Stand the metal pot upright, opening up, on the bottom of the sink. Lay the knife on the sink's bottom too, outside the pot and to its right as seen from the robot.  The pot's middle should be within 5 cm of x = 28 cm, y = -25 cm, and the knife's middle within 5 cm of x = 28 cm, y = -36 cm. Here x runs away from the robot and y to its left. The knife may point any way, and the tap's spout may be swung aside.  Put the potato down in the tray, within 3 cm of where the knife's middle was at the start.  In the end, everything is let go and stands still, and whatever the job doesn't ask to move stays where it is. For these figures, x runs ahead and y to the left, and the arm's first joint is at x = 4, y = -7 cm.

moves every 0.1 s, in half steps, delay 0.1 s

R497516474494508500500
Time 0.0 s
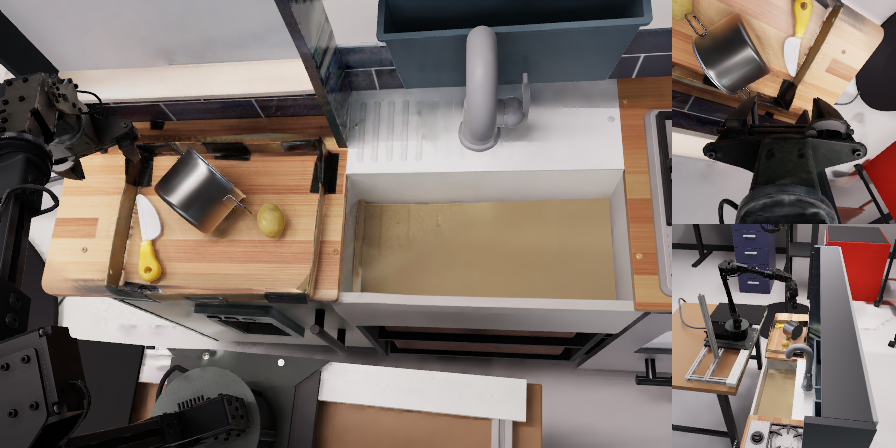C568 R408638320482597516407489465052

R493536448486516496500
R493534448486512496500
R489540456488512496500
R491554456484520496500
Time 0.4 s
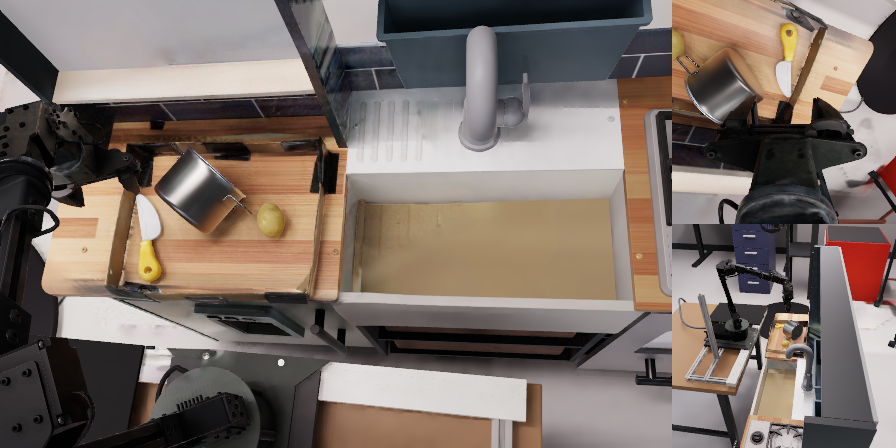C568 R407642312484598510403486478052

R491562460480518494492
R493558474482514496492
R494552480484510496495
R496546482486506496500
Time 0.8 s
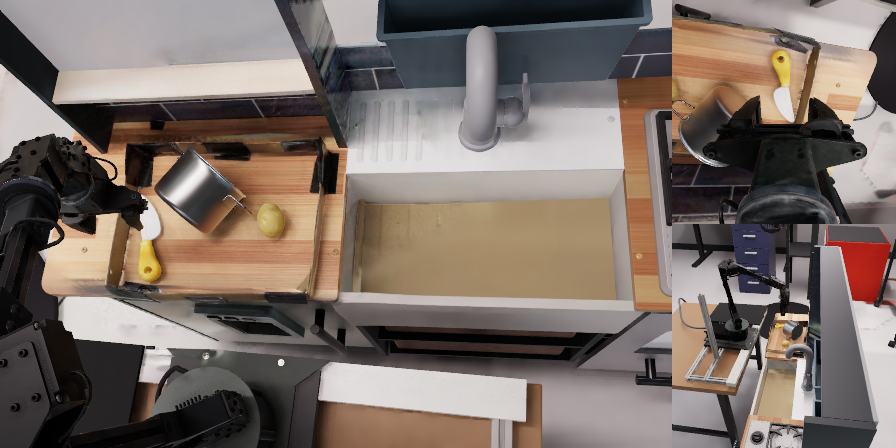C568 R405651307487599502401487493045

R496538488490502498500
R498532490492502498500
R498528490492502498500
R498526490492502498500
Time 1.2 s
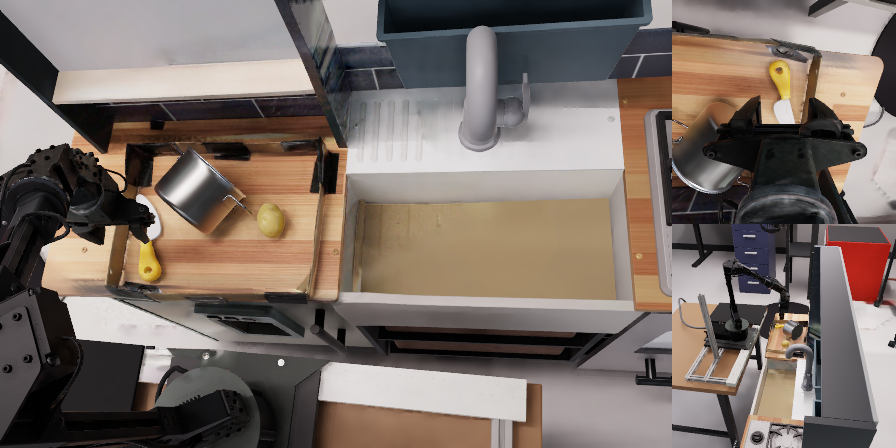C568 R405657306487599497401487497045

R498526492494500498500
R500526492494500498500
R500524490494500498500
R500520492
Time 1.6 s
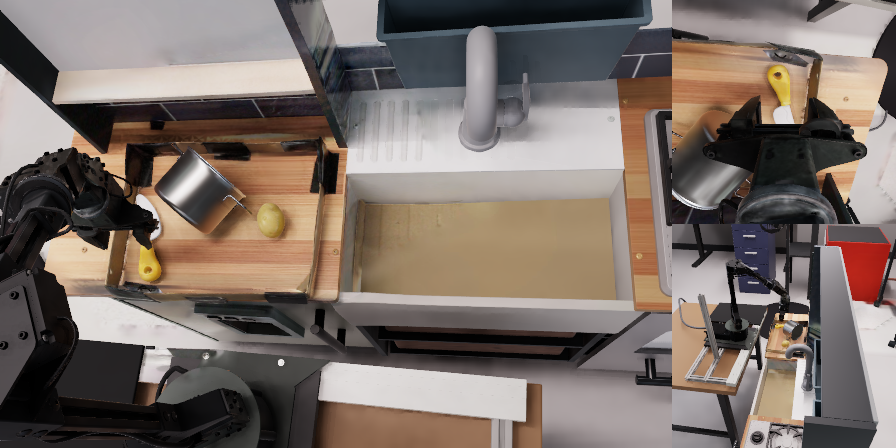C568 R404660305487599494401487500045

R500514492
R500510494
R502510494
R502510494
R500510492
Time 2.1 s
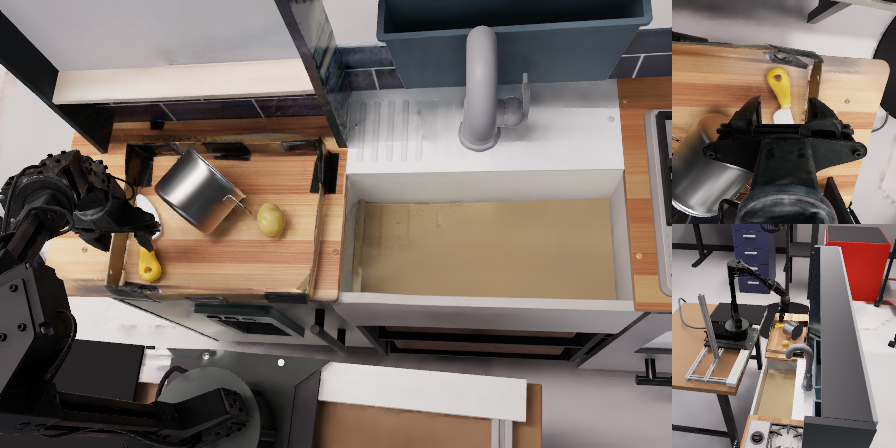C568 R404661305487599493401487500045

R500506494
R500504498
hold
hold
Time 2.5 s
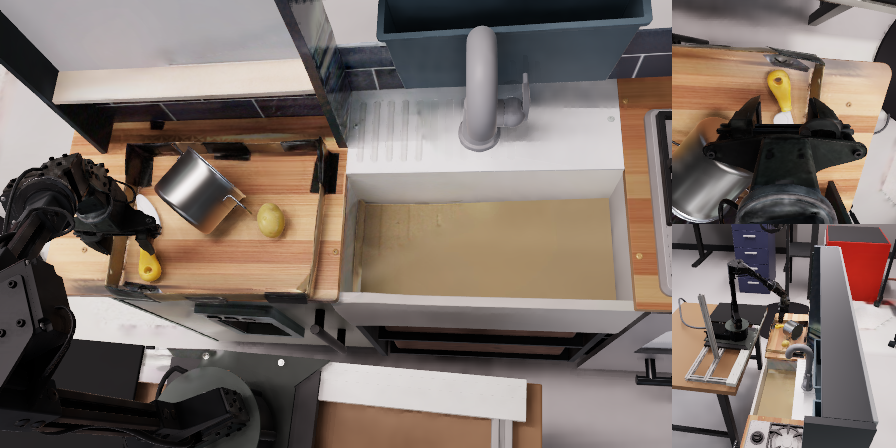C568 R404662304488599492401488500045

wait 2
R496530498
R492560496
R496550492
R498536494
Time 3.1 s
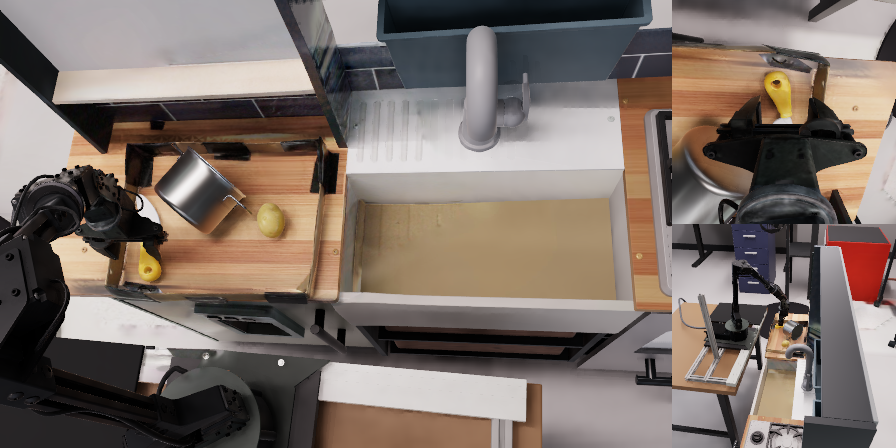C568 R403669304488599493401488500045

R496534498
R496524496498500500460
R498508496498500500460
R500498500500500500470
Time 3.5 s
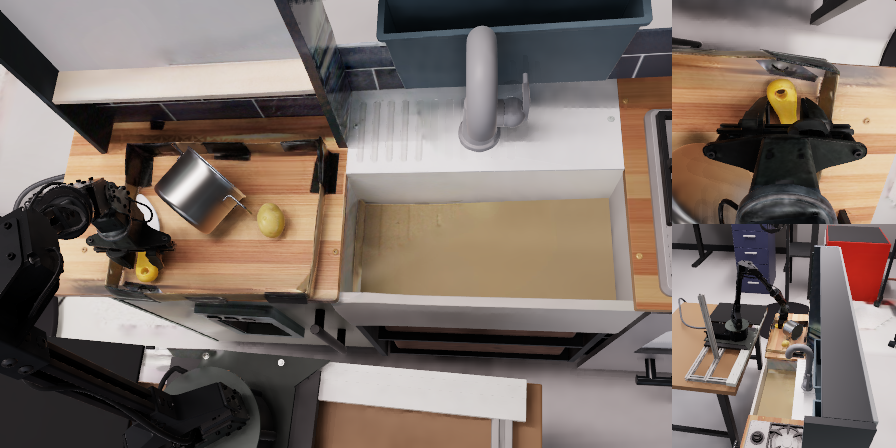C568 R402675304488599492401488501027

R500498502500500500477
R500498502500500500477
R500500500500500500477
R500478500
R500458500
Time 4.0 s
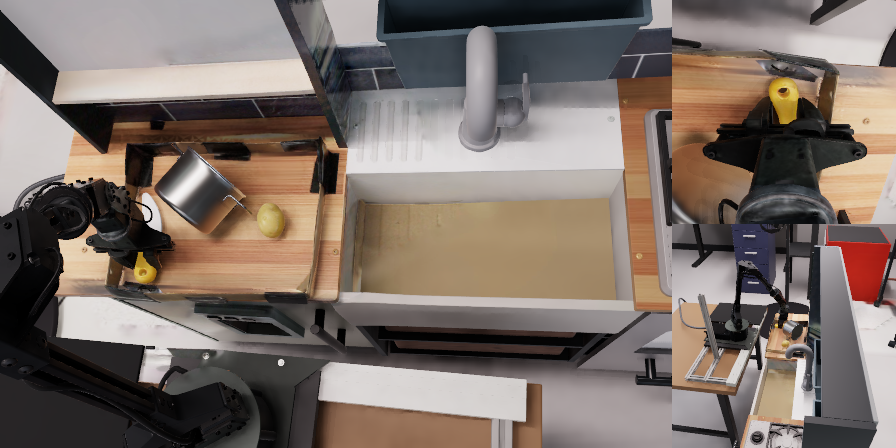C568 R402675303488599492401488501024

R498432502
R498414508
R496442512506500502490
R498474512508498502490
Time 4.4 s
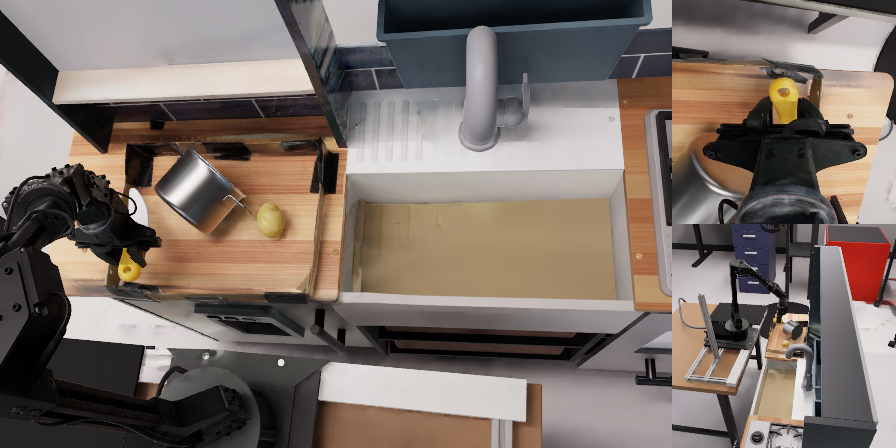C568 R403664302488599489401488501024

R500492506
R500494506
R500494506
R500492506
R500494504
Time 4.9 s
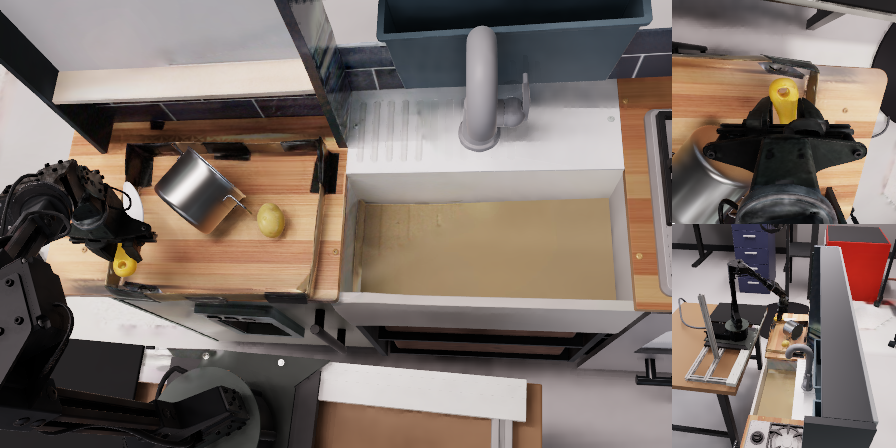C568 R402663302488599491401488501024

R500496504
hold
hold
R516458498498496498490
R532416497498492498490
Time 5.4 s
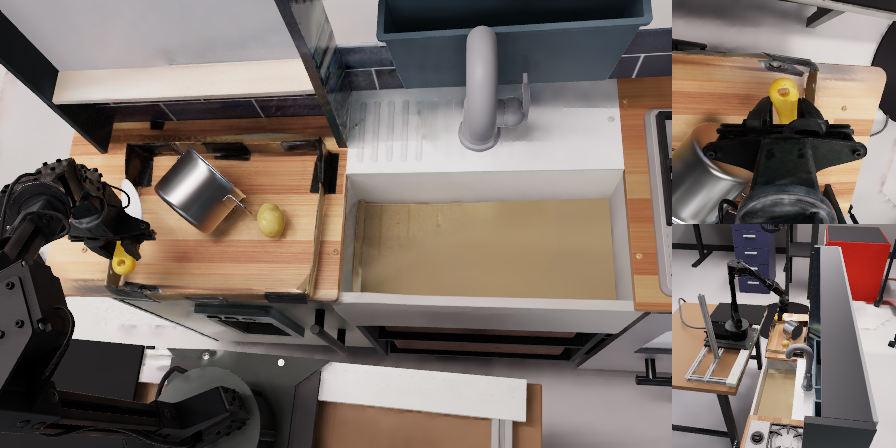C568 R403661302488599490401488499024

R546422505504492500490
R562452504504492500490
R568466500500494498490
R542480501
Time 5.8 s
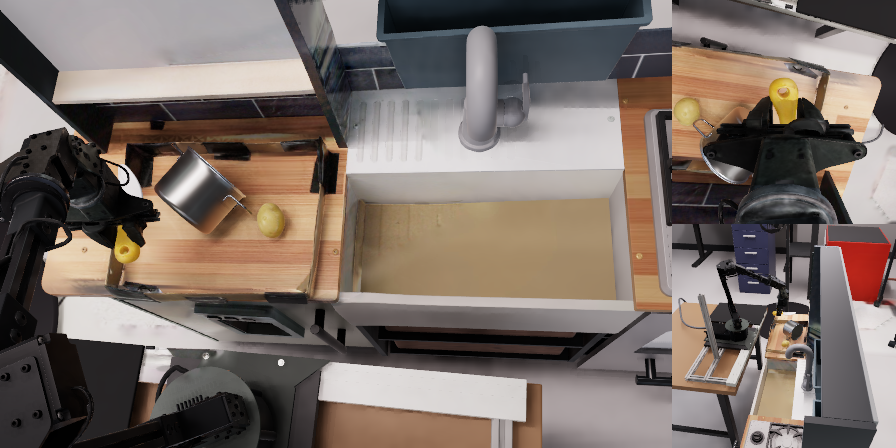C568 R412648302491599489401490491024

R546492501500498498490
R562494500500490498490
R576494496498492498490
R552498495
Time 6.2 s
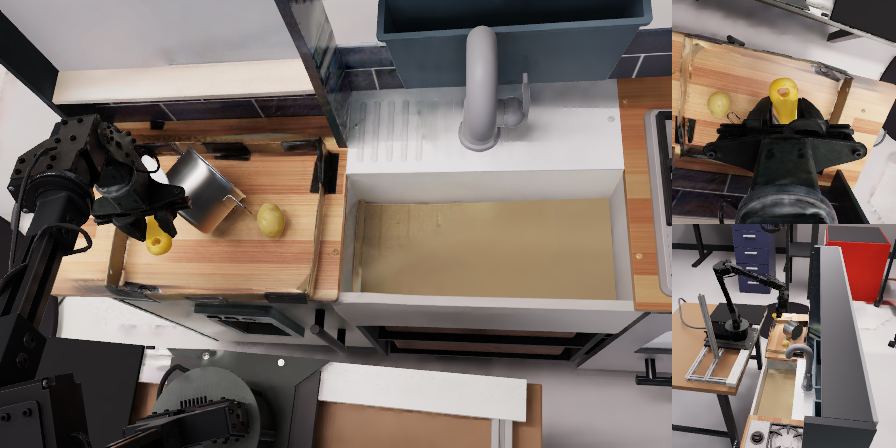C568 R423645302493599489402491484024

R550506495498498498490
R564512494496490496490
R576514492496492496490
R550512491
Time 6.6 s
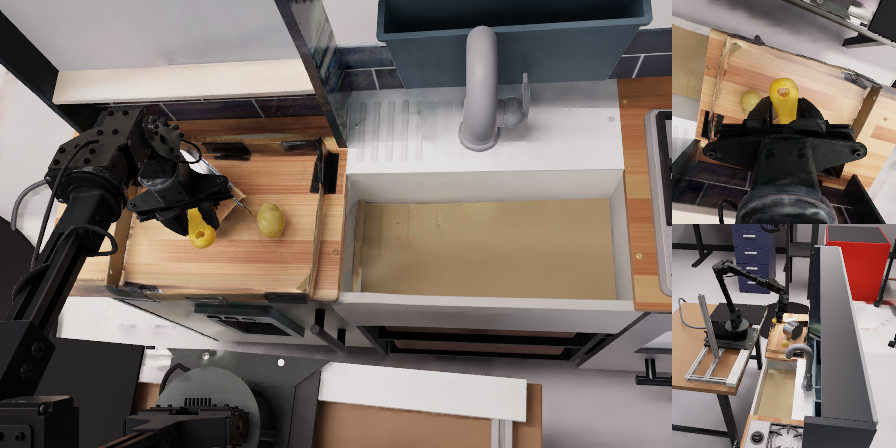C568 R435645303497599490403495477024

R548516491494500498490
R560522491494492496490
R572528490494492496490
R548522491
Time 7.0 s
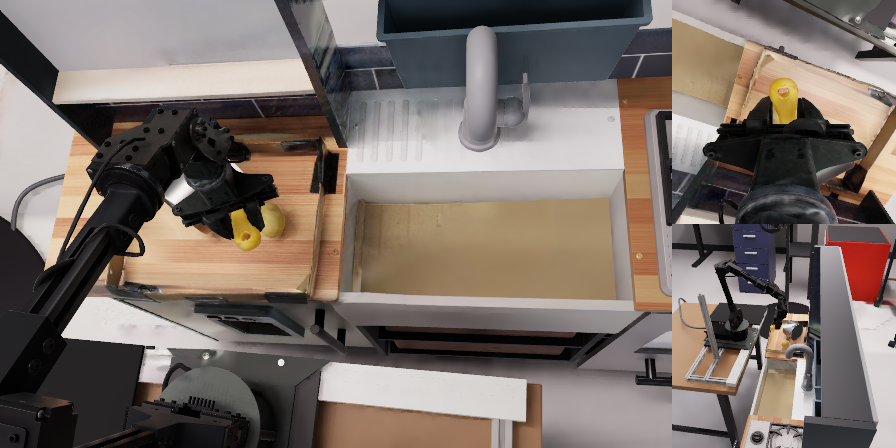C568 R446646302501599488404497471024

R546526491496500500490
R558532493496494498490
R570536490494496498490
R544526493
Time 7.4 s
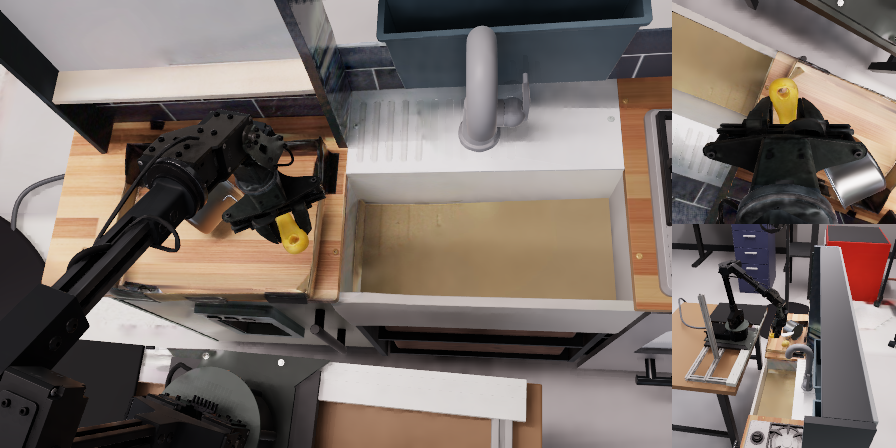C568 R458651301504599486406499467024

R544528493498500500490
R558534495
R568538494498500500490
R544526497
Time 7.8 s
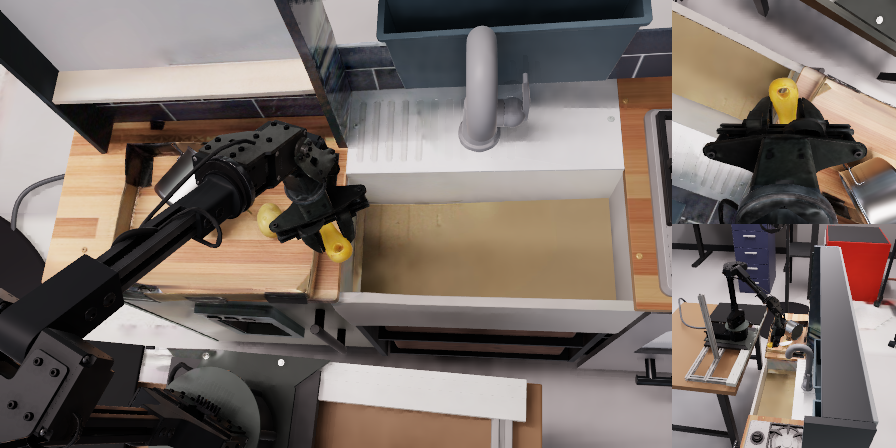C568 R468656300505599485406499465024

R542530495
R556536497
R566544494
R542530495
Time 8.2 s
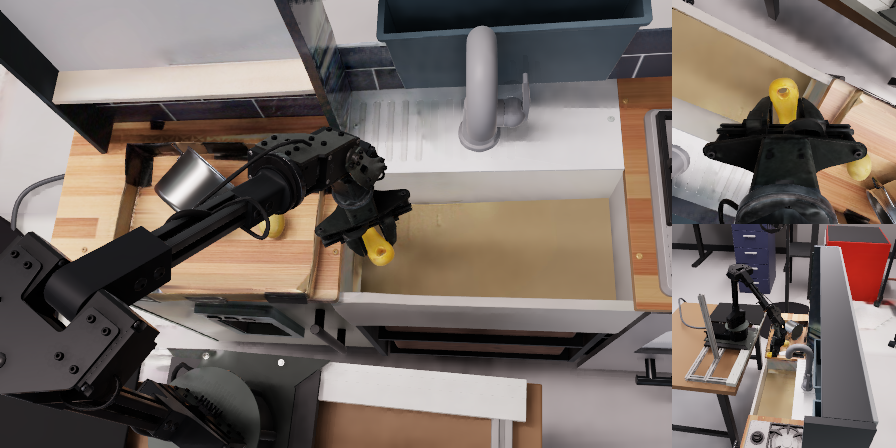C568 R478661300505599484406499465024

R542532495
R554542497
R562550494
R540536491
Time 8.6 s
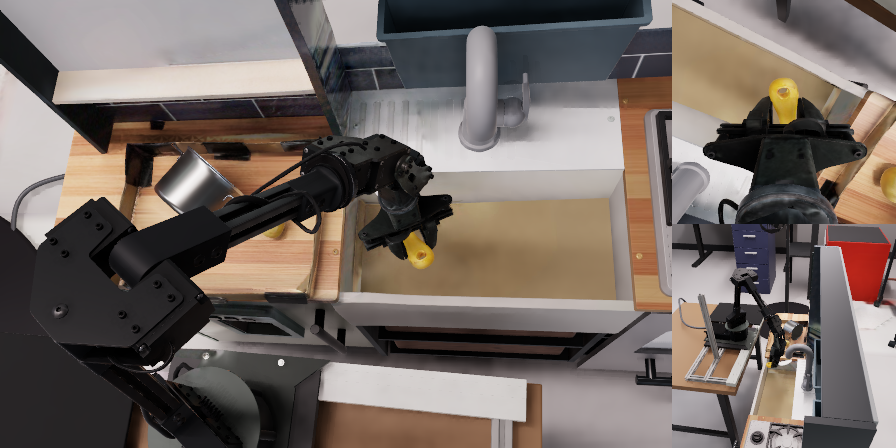C568 R488667300505599484406500465024

R538536493
R548546495500500504490
R558554493
R536542493
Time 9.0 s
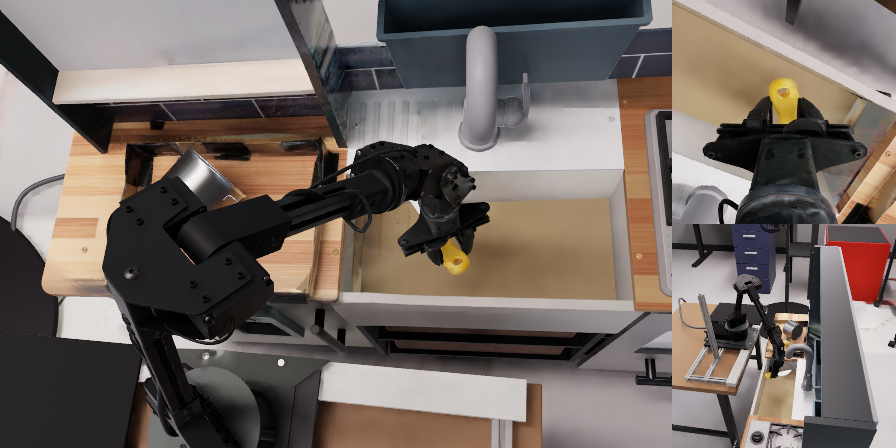C568 R497674299504599484406499465024

R532544493
R544552495500498502490
R546558495
R530544491500502504490
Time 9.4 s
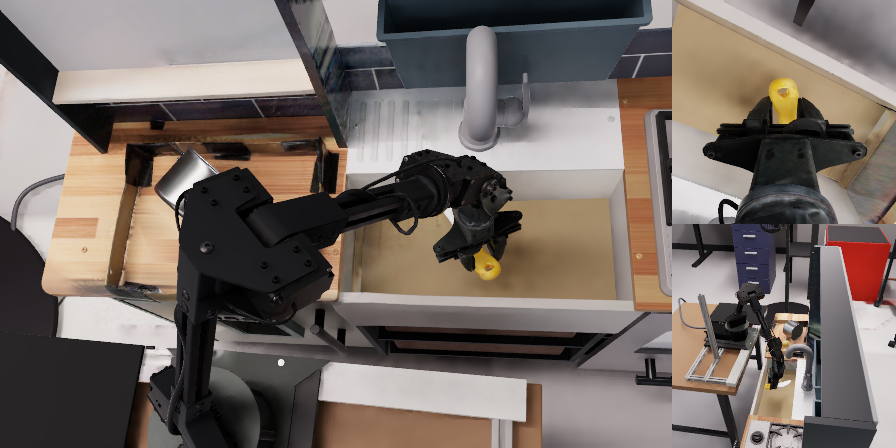C568 R505682299504599484406498465024

R520538492
R522536497
R520536496
R514532494
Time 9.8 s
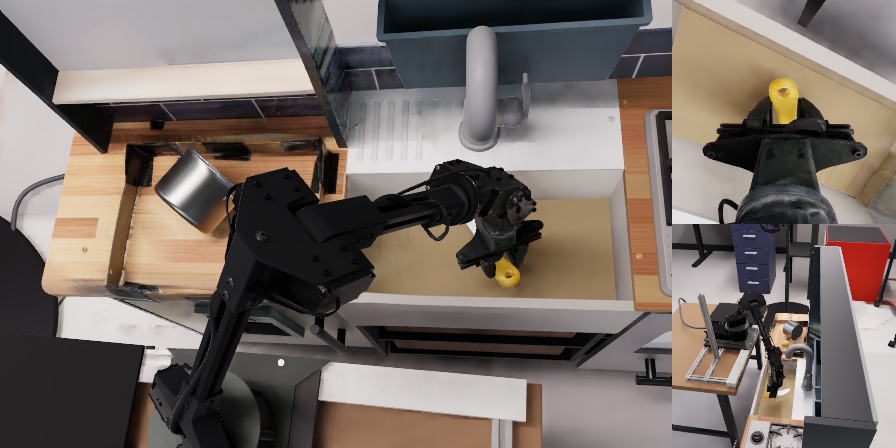C568 R510689299503599484406497466024

R512528496500500502490
R506520496
R504516496
R504518496
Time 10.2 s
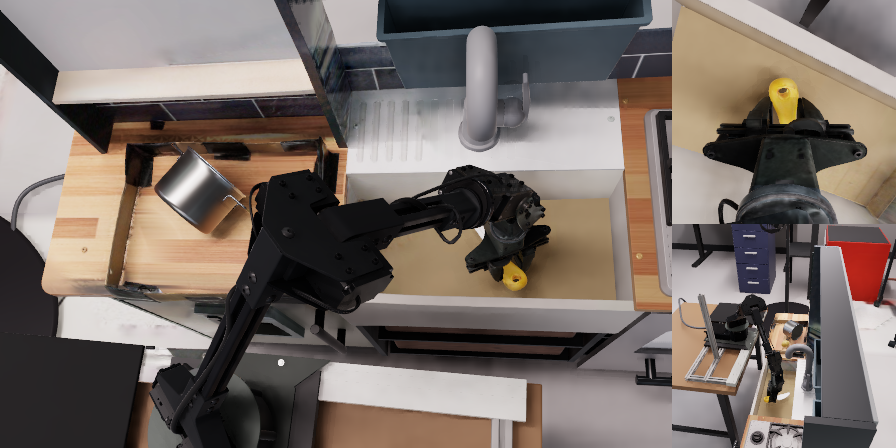C568 R512692298502599484406496466024

R506522496
R508522496
R506522494
R504516496502498502514
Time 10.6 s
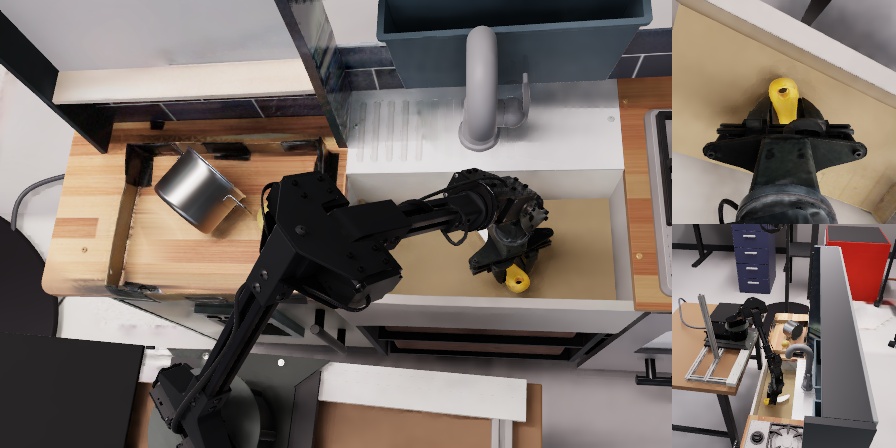C568 R513695298502599483406496466024

R502510496502498502513
R502506498502500500510
R500508498
R498508498
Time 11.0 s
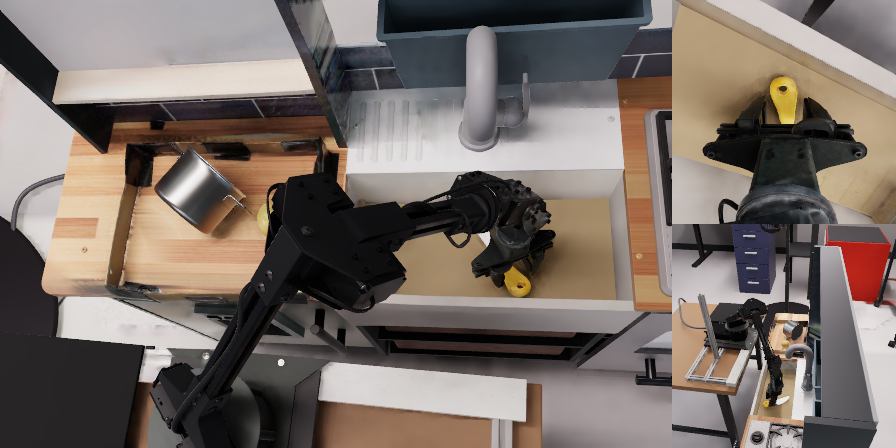C568 R514695298502599484406496465035

R498508498
R500506498
R500504498
hold
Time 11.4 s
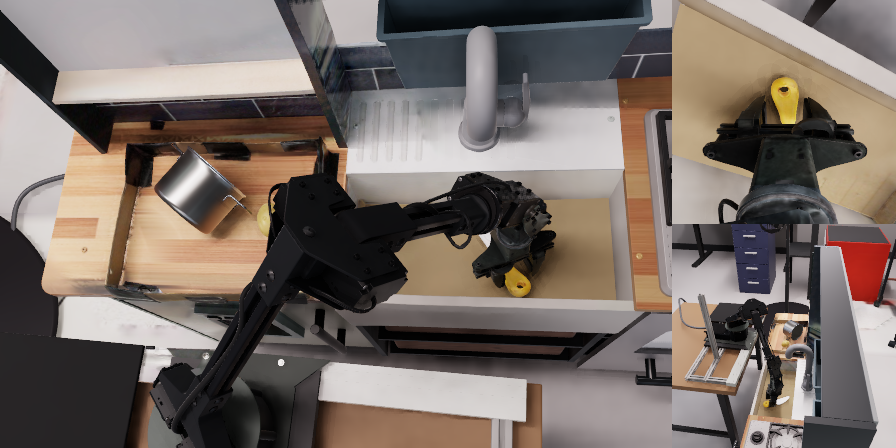C568 R514696298502599484407496465035

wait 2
R490460502
R480420504498500498500
R448408511500498494500
R416414512502494492500
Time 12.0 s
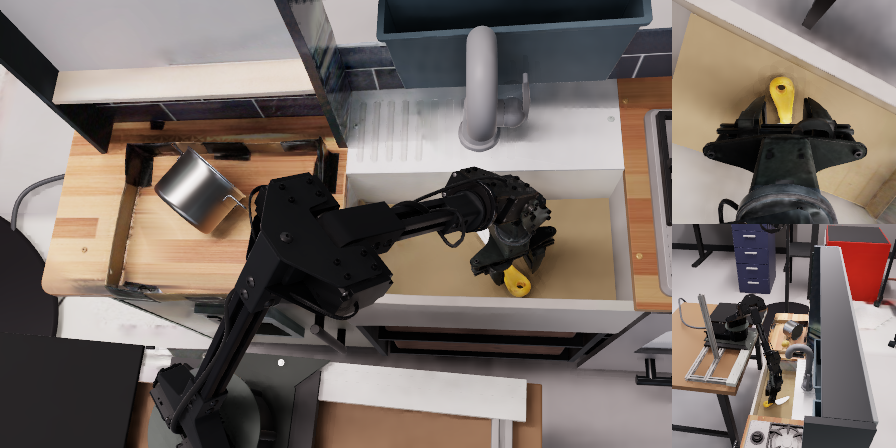C568 R513688297504599485406498465035

R406442516500490500500
R420458518502488506500
R428468516502490506500
R446478511502494504500
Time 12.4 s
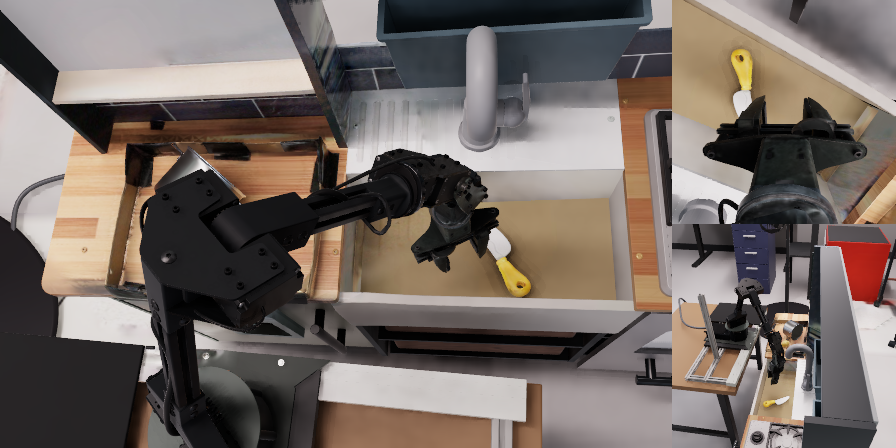C568 R497678300504599485408498460035

R444476513502490510500
R432474512502490516500
R424472514500488518500
R442478513500490514500
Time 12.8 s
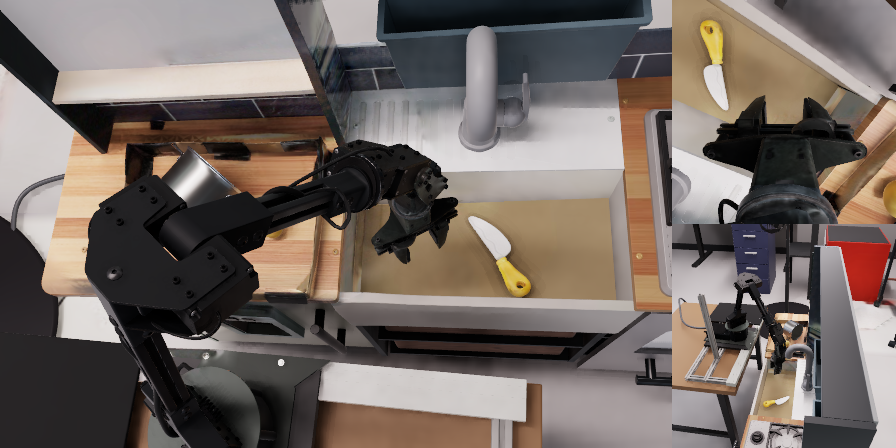C568 R485674302497599487411491455035

R442478513502490514505
R432472514502488520505
R424468518501484524500
R450480511502490514500
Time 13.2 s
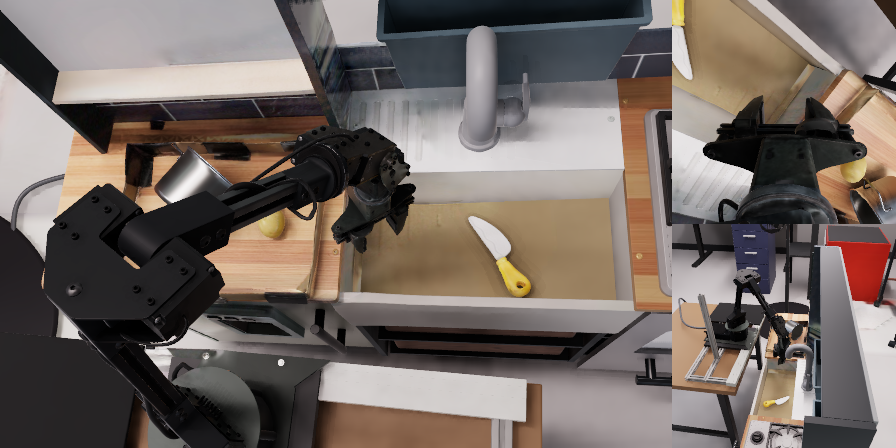C568 R473669305485598488417481448040

R452478513502490514500
R436470516501488522500
R427466520501486524500
R456478515502490512500
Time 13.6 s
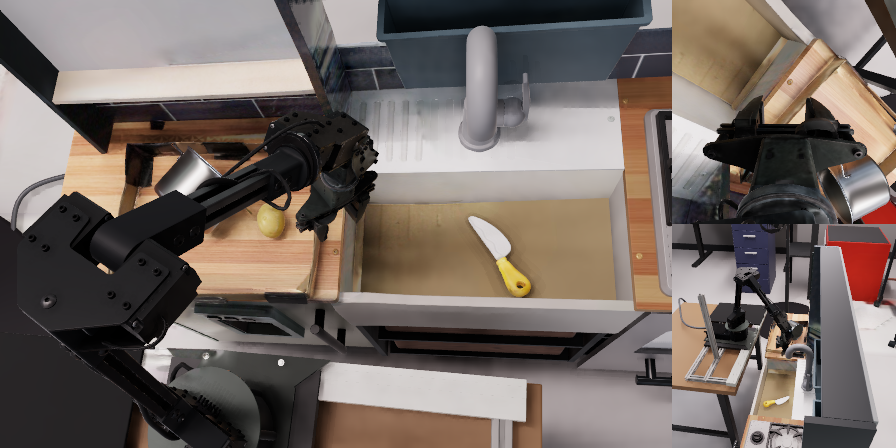C568 R462665308473595487424470443040

R458476517502490512507
R441464523504490518507
R433458528506486520500
R451468521504488514500
